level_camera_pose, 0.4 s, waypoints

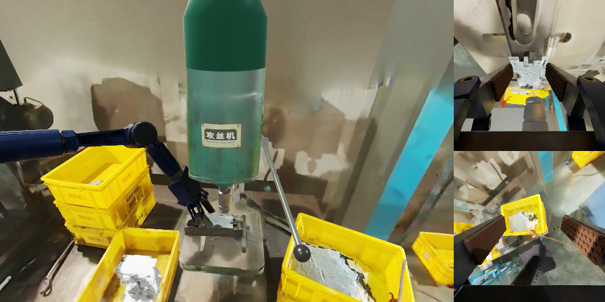R 500 296 235, -3 84 55, 78 36 -52, 75. L -53 523 491, 48 88 -3, 6 0 100, 49. Base. Camera 866, 0 50 87, 100 0 0
R625574309497584555578536448075 L487631373548588497506500600049 B500500500

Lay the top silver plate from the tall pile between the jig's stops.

R625574309498584555578536448075 L488631373549587498505500600038
